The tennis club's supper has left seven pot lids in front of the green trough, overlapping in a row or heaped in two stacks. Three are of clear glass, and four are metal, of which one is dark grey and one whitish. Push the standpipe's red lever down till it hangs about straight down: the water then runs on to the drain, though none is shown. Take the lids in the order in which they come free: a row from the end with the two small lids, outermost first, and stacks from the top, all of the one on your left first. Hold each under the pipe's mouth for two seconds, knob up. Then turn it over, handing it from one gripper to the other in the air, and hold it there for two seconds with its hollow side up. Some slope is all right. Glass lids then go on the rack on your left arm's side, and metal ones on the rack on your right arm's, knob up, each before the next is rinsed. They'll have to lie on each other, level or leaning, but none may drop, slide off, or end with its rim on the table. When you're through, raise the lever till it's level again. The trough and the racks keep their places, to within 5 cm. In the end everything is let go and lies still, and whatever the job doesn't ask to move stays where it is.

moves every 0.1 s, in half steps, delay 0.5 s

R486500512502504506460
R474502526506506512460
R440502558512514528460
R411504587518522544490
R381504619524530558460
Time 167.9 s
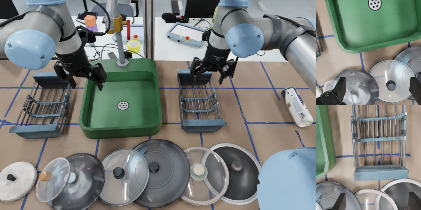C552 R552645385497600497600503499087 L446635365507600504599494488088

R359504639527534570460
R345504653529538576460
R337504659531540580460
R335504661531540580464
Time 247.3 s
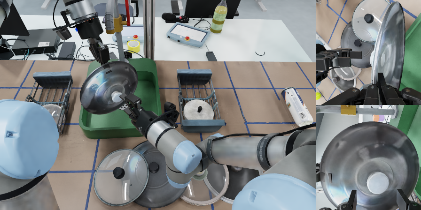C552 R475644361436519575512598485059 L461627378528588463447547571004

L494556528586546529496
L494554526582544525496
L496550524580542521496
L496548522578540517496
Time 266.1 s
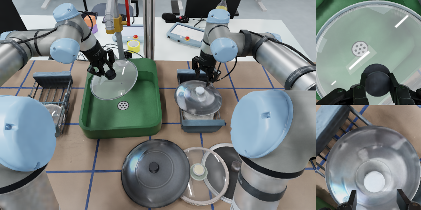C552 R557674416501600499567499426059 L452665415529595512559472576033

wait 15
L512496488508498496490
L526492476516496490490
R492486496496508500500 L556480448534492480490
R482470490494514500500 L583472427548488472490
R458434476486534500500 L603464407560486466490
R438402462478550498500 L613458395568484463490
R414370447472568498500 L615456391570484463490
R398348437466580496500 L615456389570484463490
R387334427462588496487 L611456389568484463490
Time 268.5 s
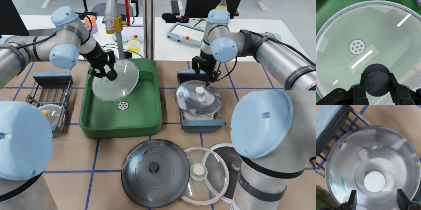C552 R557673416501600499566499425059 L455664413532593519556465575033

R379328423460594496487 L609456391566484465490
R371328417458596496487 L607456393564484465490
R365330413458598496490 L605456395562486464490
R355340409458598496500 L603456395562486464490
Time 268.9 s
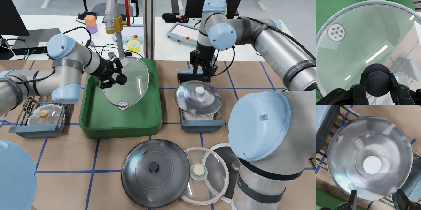C552 R550663412500600491551492414059 L467659402542579545545439565033

R347348405458598494500 L603458395562486464490
R347374403460592494500 L591462405556486468490
R351398405462584496500 L577468417548488472490
R377454413472564496500 L552478438534492478490
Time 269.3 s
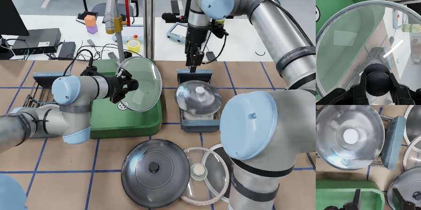C552 R536642404495597476516477404047 L481654390548556567530417547033

R403504421480546498500 L532486460522494486490
R433540435486528498500 L518494476512498492490
R452558446492516500500 L508498488506498496490
R472548464496508500460 L504500494
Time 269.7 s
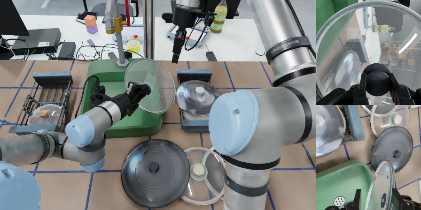C552 R518623393485592464477462411046 L493649378549530581516405526033

R484532478498504500460
R492518488500502500460
R496508494
R498504496500500500467
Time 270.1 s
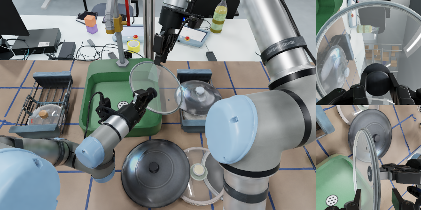C552 R505621383478589460458454422046 L498646373549517586509401515033

R500502498500500500481
R500500498498500500493
R500500498500500500494
hold
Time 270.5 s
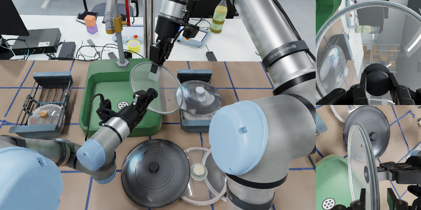C552 R502626380477588459456453424026 L498646372548516586508401514033

hold
hold
hold
hold
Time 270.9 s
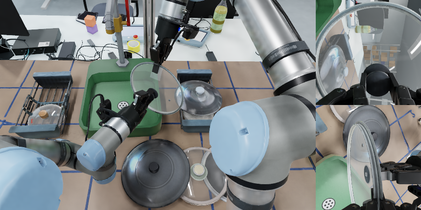C552 R502626380477588459456453424004 L498647372548516586508401514033

L500500500500500500528
L500500500500500500528
L500500500500500500528
L500500500500500500528
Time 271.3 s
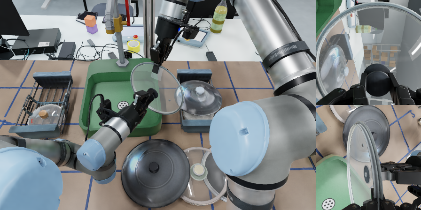C552 R502626380477588459456453424003 L498647372549516586508401514033

L494498490500500500524
L488496480500500500509
L474498454
L463500430
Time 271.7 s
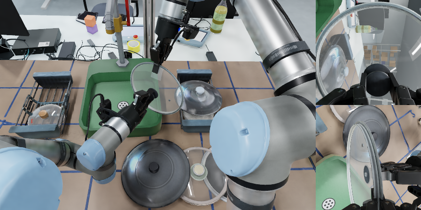C552 R502626380477588459456453423003 L498647372549516586508401514035

R496506504506494496497 L463532432
R492510506512488492497 L468562440
R482524516530472486497 L478572460
R474534522546456480497 L488572474
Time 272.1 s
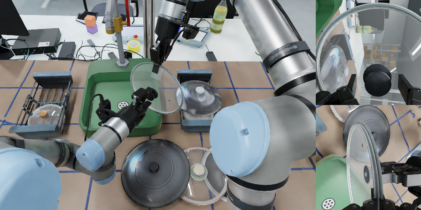C552 R502626380477588459456453423003 L498646371548516586508401514061

R464546530564442477497 L494552486
R458552536576432477497 L496534492
R452554540586428481497 L498520496
R448554544590424485497 L500512496
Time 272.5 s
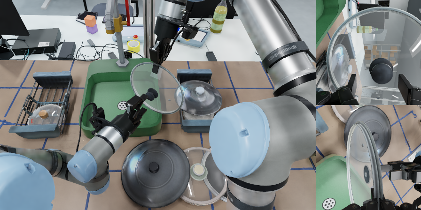C552 R502626380478589461457455422003 L493649364548516586508401514061

R448552542590426491497 L500506498
R448550540590426497497 L500504498
R450548538586430505497
R450546534584432511497
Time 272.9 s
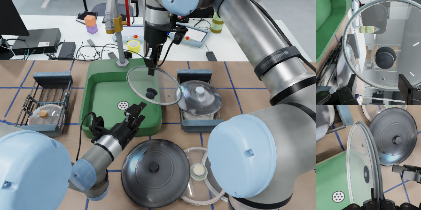C552 R498632383493598480473479406003 L492656362548516586508401514061

R452544532580434517497
R452542530578434521497
R452542530576436527497
R452540528574436531497
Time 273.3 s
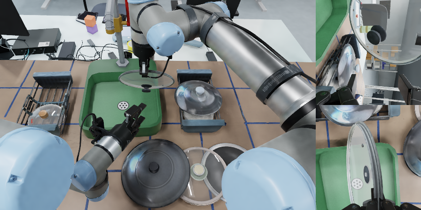C552 R492639388498599516504516401003 L492657362548516586508401514061

R454538528570436537497
R456538528568438539497
R462536522556446534497
R470528518546456530497
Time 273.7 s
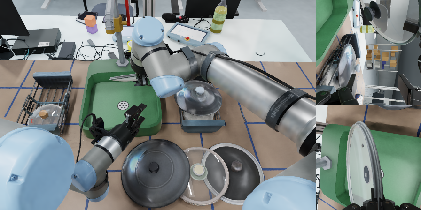C552 R485645393483588545528548417003 L492657361549516586508401514061

R482520510530470522497
R490512506518482514497
R496508502510490508497
R498504502504494504497
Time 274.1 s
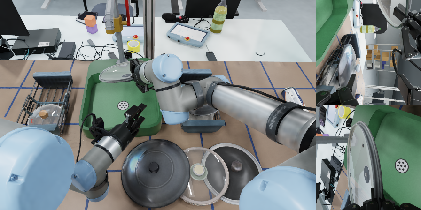C552 R479650397457568560537574443003 L492657361549516586508401514061

hold
hold
hold
hold
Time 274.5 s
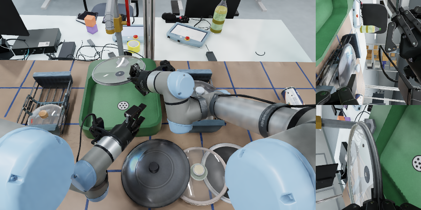C552 R476653398442553561536585461003 L492657361549516586508401514061

hold
hold
hold
hold
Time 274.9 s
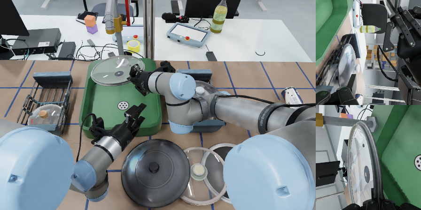C552 R476653398440552561536586462003 L492657361549516586508401514061

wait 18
R506496498496508494497
R510492494490514490497
R522484488476528478497
R532474480462540470497
R540466474450550464497
R546460470442558462497
R550456466436562461497
R552454462432564465497
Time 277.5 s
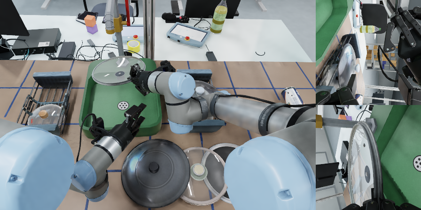C552 R476652398442554562536584460003 L492657361549516586508401514061

R554452460430564469497
R554450458428564473497
R554448458424566477497
R554452458420568481497
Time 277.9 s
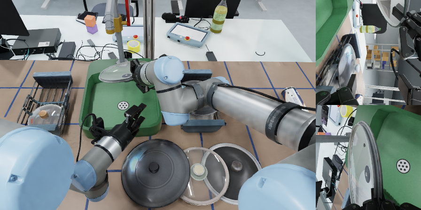C552 R480649396462572559537570438003 L492657361549516586508401514061

R556448456414570489497
R558446456410574495497
R558444452408576503497 L500488498
R556442452406578509497 L500474498
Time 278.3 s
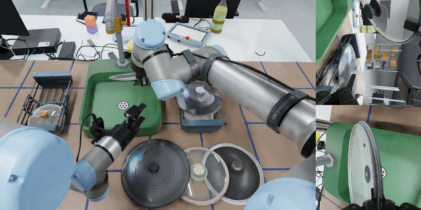C552 R486643392486590542524544413003 L492657361549516586508401514061

R554442454410576517497 L498448496
R550444456414574521497 L496424494
R540452466430562521497 L496420492
R532462474444550520497 L496424492
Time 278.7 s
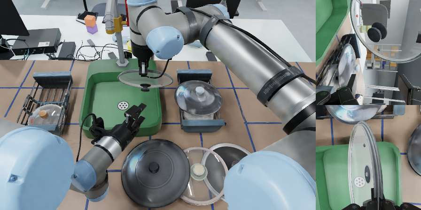C552 R492637388498599510499510401003 L492657361549516586508401514061

R520476484462534514497 L496444494
R514486490476520510497 L498464496
R508494494486512506497 L498478498
R504500498492506502497 L500488500
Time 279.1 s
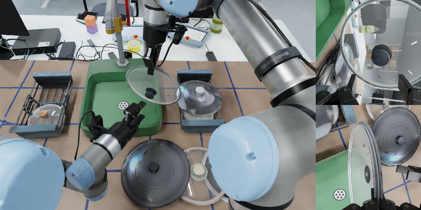C552 R499630382490596475469473409003 L492652361548517586508401514061

L500492500
L500496500
R502504500
hold
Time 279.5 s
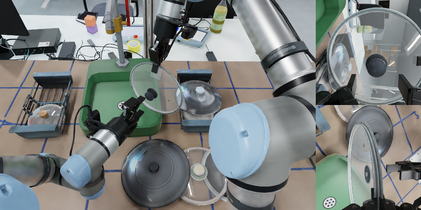C552 R502626380478589461457455422003 L491645360548517586508401514061

hold
hold
hold
hold
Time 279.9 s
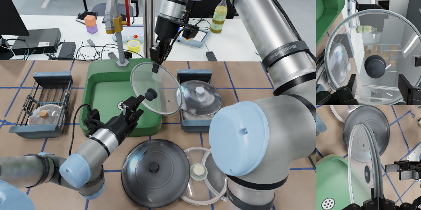C552 R502626380477588459456453424003 L491644360548517586508401514061

L508502514500504498500
L516506526502506498500
L528510548502508496500
L539514564504510496500
L541514568502508496500
L543514568502506498500
L532512548500504498460
L520508530500502500460
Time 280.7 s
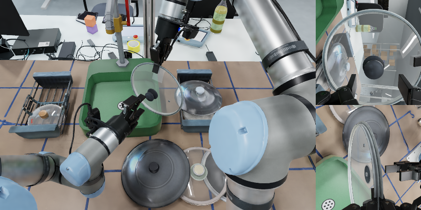C552 R502626380477588459456453424003 L492644361550516585508401514061

L510506514500502500460
L506504506
L502502502500500500460
L502498500500500500465
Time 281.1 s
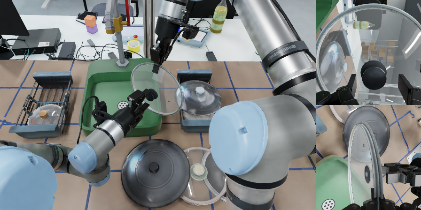C552 R502626380477588459456453424003 L497645369553514584507401512061

L502498500500500500468
L502498500500500500468
R500502498500500500540 L502498500500500500468
R498500498500500500540 L500498500
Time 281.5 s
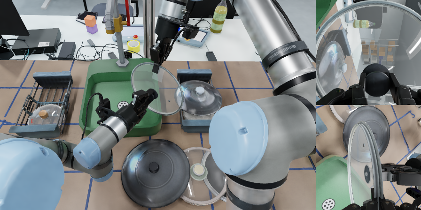C552 R502626380477588459456453424003 L498647372553514583507401512034

R498500498500500500540
R498502498500500500540
R510486504500500500530
R518472508500500500516
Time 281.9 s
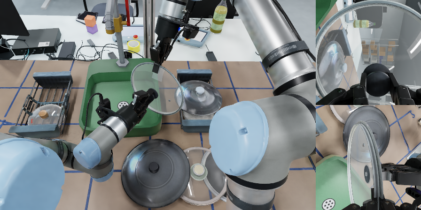C552 R502626380477588459456453423003 L499647372553514583507401512033

R544440512500498500522 L484504504496500502490
R566412519502494500522 L468508510492500506490
R554466486508474498520 L426520519482502514490
R536528450514456496519 L390530529472502520490
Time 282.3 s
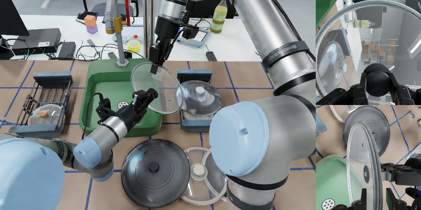C552 R502626379477588459456453423037 L499646372553514583507401512033

R515594416520438494506 L356538537462502528490
R497636390524428494500 L332544541456502532490
R487662376526422494500 L320548543452504534490
R481676370526418494500 L314550541450504534490
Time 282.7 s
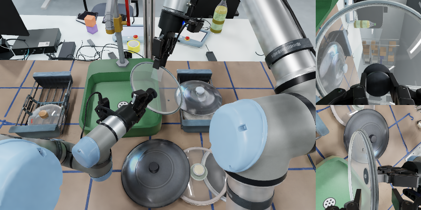C552 R506620380477589459457453423053 L497647373553516583508401514033

R479682368528418494500 L310550540450504534490
R477686368528416492500 L308548542450504534490
R477686368528416492500 L300548544448504536490
R477686368528416492500 L296548544446504536490
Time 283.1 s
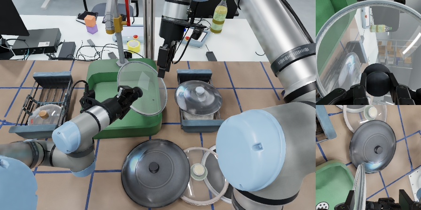C552 R509627372488592462475460412065 L481651377551533579519406527033

R477684368528416492500 L290550546444504538490
R477684368528416492500 L286550546444504538490
R479676372526420494500 L284552546444504540490
R479668378526424494500 L284554546442504540490
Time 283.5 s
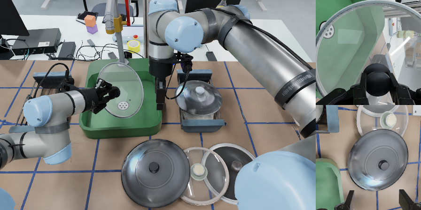C552 R506648357502596471506471404065 L459657383545556569533417546033

R483638400520438494500 L282554546442504540490
R487610420516450496500 L282554546442504540490
R492572446512466496500 L282552546442504540490
R496544468506480498500 L282552548442504540490
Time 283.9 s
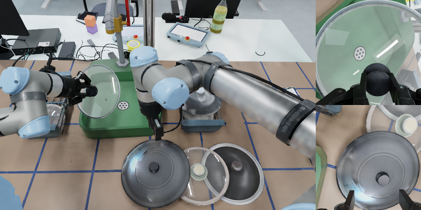C552 R503671341512598485538482409065 L434663389535577554545436562033

R498524484504488498500 L290554546444504538490
R500512492 L296556546446504538490
R500506498 L336572537456504530490
L374588527468504524490
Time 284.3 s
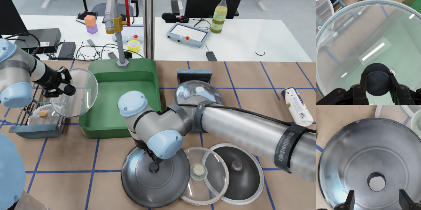C552 R500688328517599498561488422065 L408670395522592533555460574033

L420588517480502514490
L454586510488502508490
L476568506494500504490
L488554502
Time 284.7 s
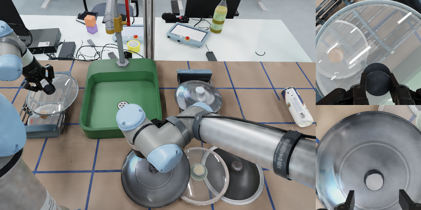C552 R500692325517598502566490426065 L382676401507599510560488579033

L494538500
L498524500
L498516500
L500510500
